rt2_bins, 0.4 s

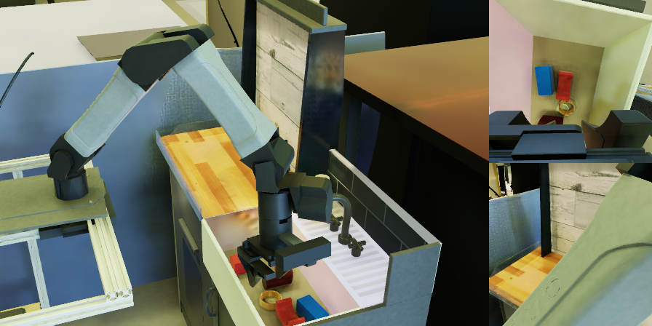R 302 -238 54, -1 -14 -99, -99 -13 3, 53. Camera -40 -1031 761, 31 82 -48, 93 -36 0

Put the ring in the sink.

0 116 132 166 133 134 129 65
